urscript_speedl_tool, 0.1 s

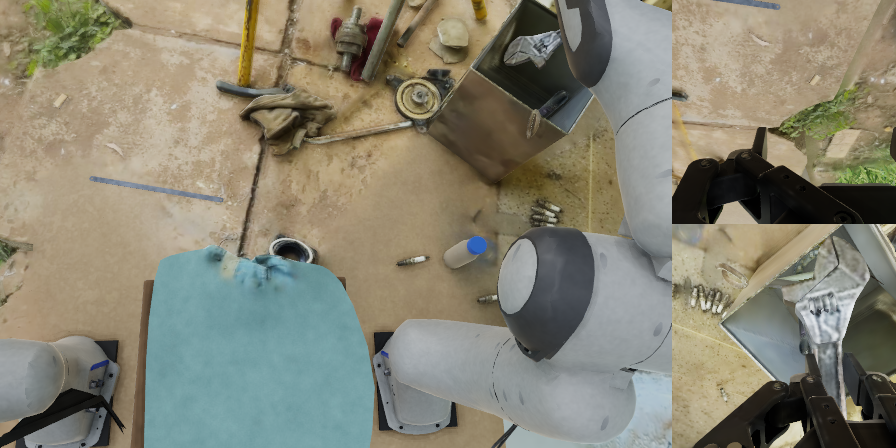R 450 579 513, 20 98 2, -27 4 96, 24. L -500 641 305, -2 88 48, -100 -1 -2, 87. Camera 1029, 10 96 27, 99 -11 0

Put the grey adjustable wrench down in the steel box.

speedl(in_tool([-0.034, 0.020, 0.138, 0.04, -0.15, 0.21]), a=5) # right
rq_move(255) # right
speedl(in_tool([0.000, 0.000, 0.000, 0.00, 0.00, 0.00]), a=5) # left
rq_move(0) # left
